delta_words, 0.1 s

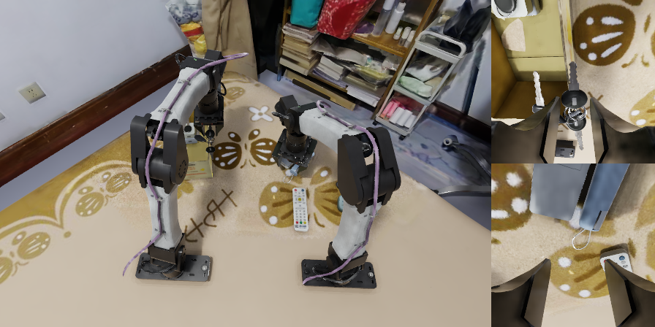R 154 769 506, 11 97 20, 90 -1 -43, 61. L -103 678 573, -4 97 24, 100 4 3, 34. Camera 846, 1 83 55, 100 -1 0

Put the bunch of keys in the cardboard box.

R up 3 away 58 tipaway 7 cw 16 tipright 4 open 1 L left 68 up 48 away 13 tipaway 7 ccw 5 tipright 1 close 34
